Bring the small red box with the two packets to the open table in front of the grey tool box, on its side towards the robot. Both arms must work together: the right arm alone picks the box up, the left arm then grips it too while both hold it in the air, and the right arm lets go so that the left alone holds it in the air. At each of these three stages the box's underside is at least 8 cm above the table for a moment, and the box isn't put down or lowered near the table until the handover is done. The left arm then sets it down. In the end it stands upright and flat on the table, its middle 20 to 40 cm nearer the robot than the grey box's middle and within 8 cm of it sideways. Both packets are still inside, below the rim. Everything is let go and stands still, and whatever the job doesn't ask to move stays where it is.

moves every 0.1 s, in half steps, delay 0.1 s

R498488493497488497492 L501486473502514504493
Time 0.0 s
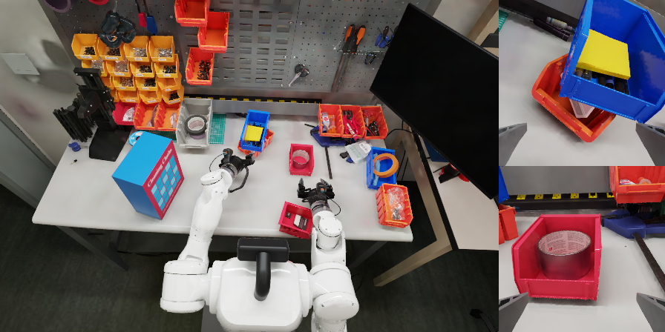C556 R572763414498532595600503501080e575774274 L500758441535545582589456486079e451771321

R497476486496476496492 L504472446503528511493
R505474491498484496495 L496476461505518510500e418480502
R507480487498486496491 L495478462506518511493
R497478480496476496492 L505472445505528513493
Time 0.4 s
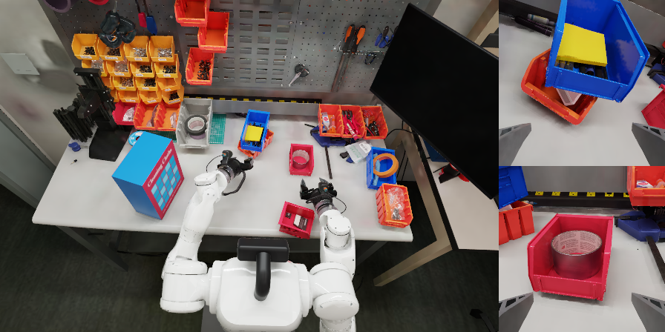C556 R570760411485535593599502516069e583772274 L501754432546545576587462470071e439767321

R505484486497484494496e565472495 L499476460503520508500e410458506
R507486484498486496491e566466488 L497478462503520511492e415452505
R498492473494476495491 L505474445506528514492
R505494483497484494495 L500476462506520511495
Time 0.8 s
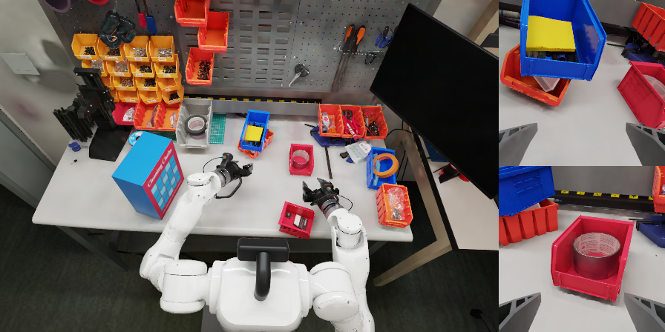C556 R569757406471538588595500532057e595766273 L503748422556547568583469453061e423759321

R508494483497486494491 L502478460505520510492e434444501
R496494472494476497492 L510472443503528511493e418424500
R504494481497484497495e555452486 L500480462503518511500
R507496481496486496491e555446486 L502480463505520510492
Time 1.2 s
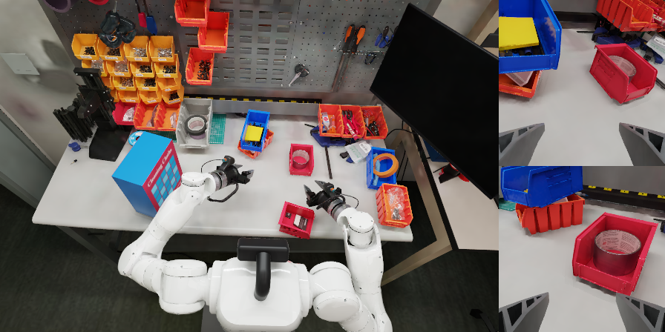C556 R569754403461540583590499543049e605759272 L503744413562549561577475441054e410747321

R499500472493476493491 L514476442503530511492e446428496
R504498481497484494495 L503480462505518510500e452430496
R505498480497486497495 L503480462506518511492
R496498472496476496500e538448495 L514478442505528513493
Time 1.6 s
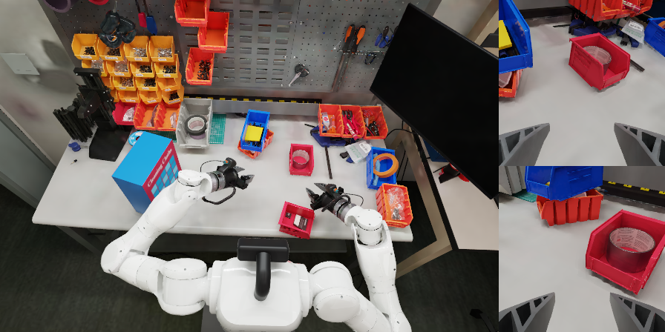C556 R568754397450544575583498556039e614750270 L506740403569553550567481428044e402736320

R504498481496484496500e534454496 L510480460503520508500e470436499
R505502480496484496500 L507482463505520510495e475436501
R496500472496476496500 L514478447505528513495
R502500483496484496500 L509482464505518510500
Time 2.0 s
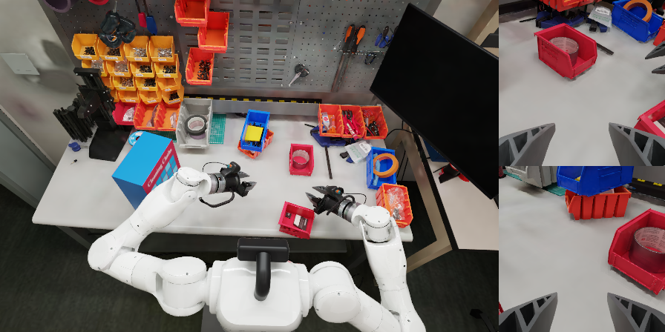C556 R567753392440547565572497569037e619742270 L509736392573557537553486416037e398725321

R504500481496484496500 L512480461505520510500e489448506
R498498470496476496500 L519480441505530513500e489432509
R502500483497486494500 L509478467506518508500
R502502483496486496500 L513478468506518508500
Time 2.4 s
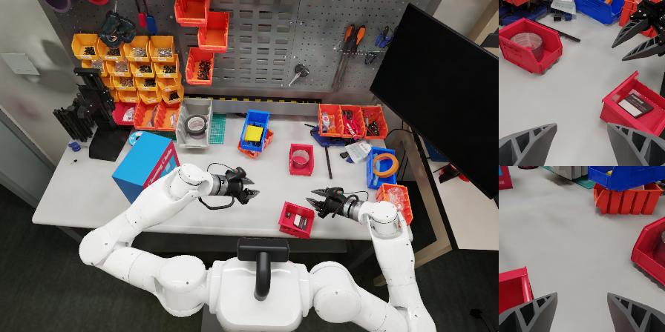C556 R566753388434550556563497577037e623737272 L512732384575560528541492409037e396715322

R496502469496476496500 L522480447503528511500
R502500483497484497500 L514482464503520508500
R502500486496486496500 L515482470506518508500
R496500477496482496500 L520484461505522510500
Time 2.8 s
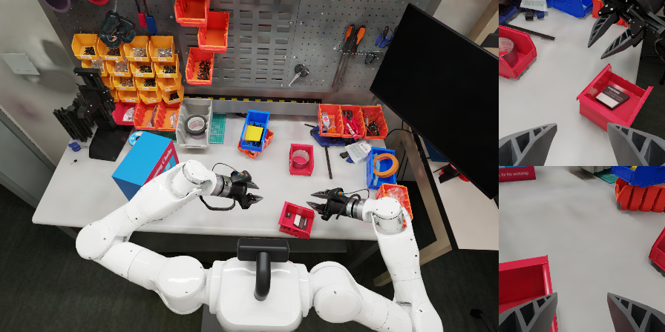C556 R565753383428554544552499586037e625732275 L516729375574565517526495403037e397708325

R498500479497482497500 L520482461503520508500
R501502490499490499500 L511488483503510506500
R501504493499492499500 L508492486504508504500
R498502487497490497500 L511494480502512504500
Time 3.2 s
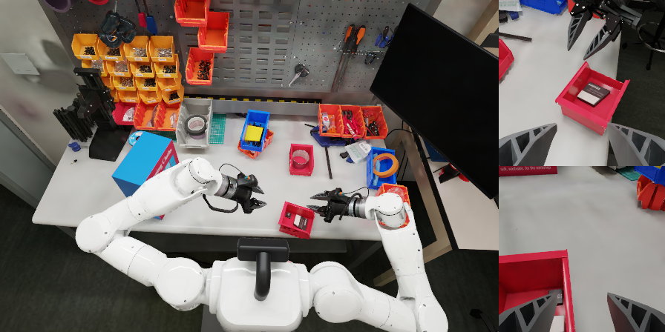C556 R565753380425555536543499590037e627729277 L519727369573568511516498401037e398701328

R500500489497492497500 L512494478502512504500e506470508
R500500492499494499500 L510494487502508504500e504468504
R500500494500494500500 L507494490502506504500
R500500494499494499500 L508494488501506501500
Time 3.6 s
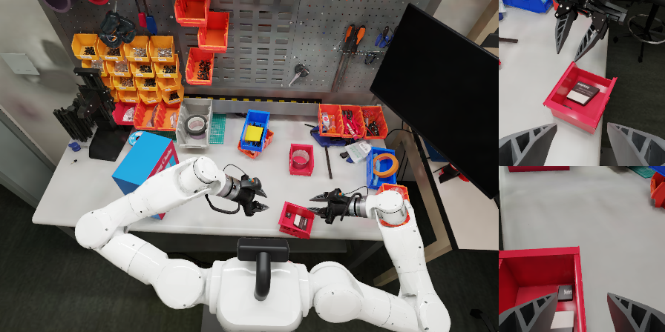C556 R565753378424557532538500592037e628726278 L521726366572570506509499400037e399697329

R500500494499494499500e507480504 L507496487501506501500
R498500493500494500500 L507496487500508503500e506472500
R501502496 L507496490500506503500e504466496
hold
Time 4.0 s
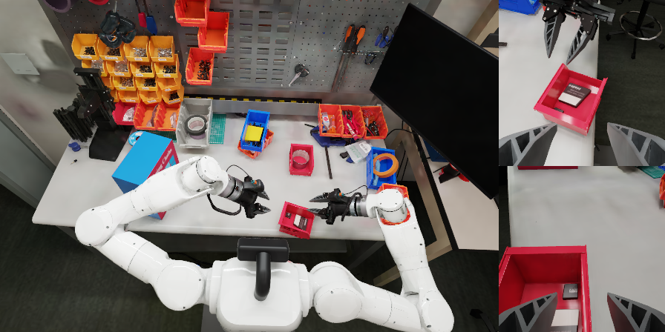C556 R564753376423557529535500594037e629724279 L522725363571571503504499400037e400694330

hold
hold
hold
R489528503
R478556509500498500500
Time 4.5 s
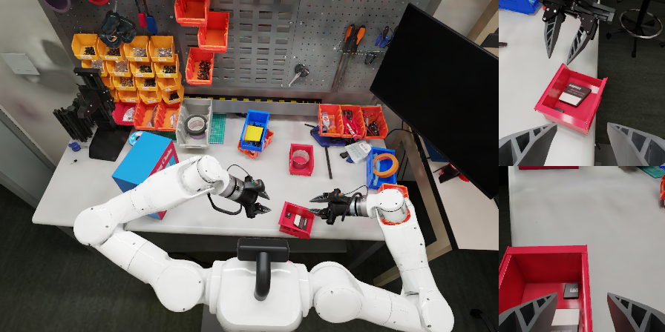C556 R564754377423557530535499594037e629724279 L522725363571571503504500400037e400692330

R477548504
R482542502497496500500
R482544508
R485540505
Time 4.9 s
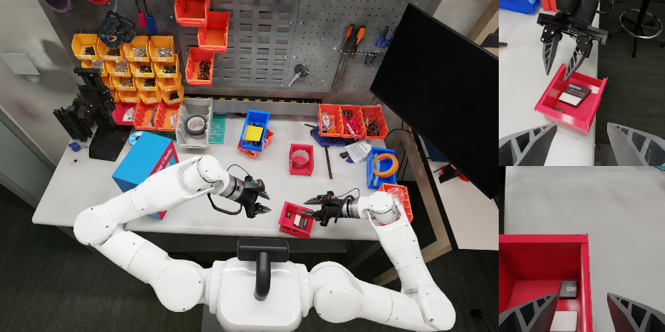C556 R560764379423557527533499594037e630722281 L522725363571571503504500400037e400692330

R490528502
R494516503
R497508500
R499502501500500500464
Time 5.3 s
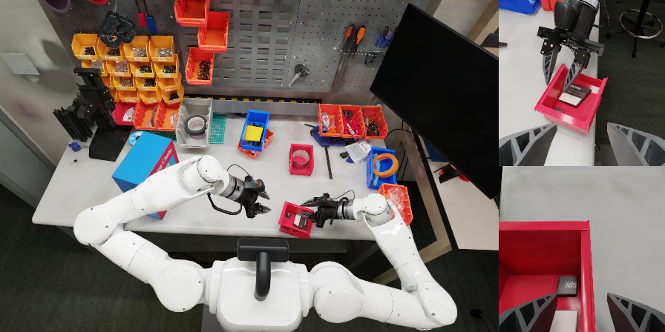C556 R558768379422557527533500594037e631720282 L522725363571571503504500400037e400692330

R499500501500500500464
R500500500500500500479
hold
hold
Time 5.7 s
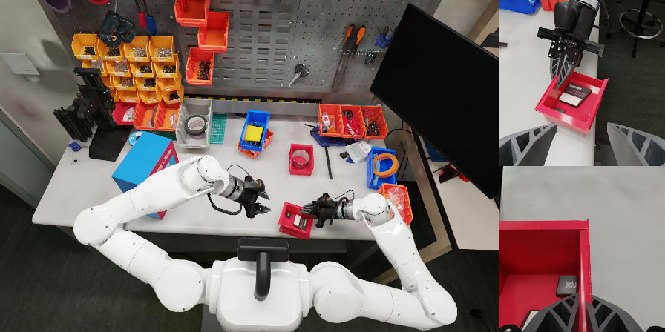C556 R558768379422557527533500595003e631720283 L522725363571571503504500400037e400692330

hold
R493462504
R486424506
R464406510503488500499
R448414511501478499499
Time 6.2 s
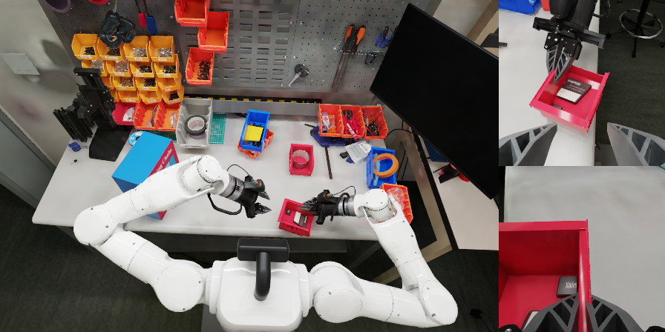C556 R554756380421557524530501595003e631714287 L522725363571571503504500400037e400692330

R437434515500476497499
R431448518500476497499
R431466515499476499499
R440480515499480499499
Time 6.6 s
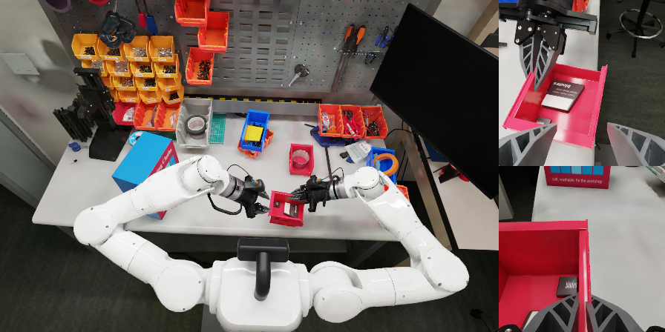C556 R540743382418557509512501599003e630694302 L522725363571571503504500400037e400692330

R451486511499486499499
R471492508499492499499
R475494506500492500499
R472494507500492500499
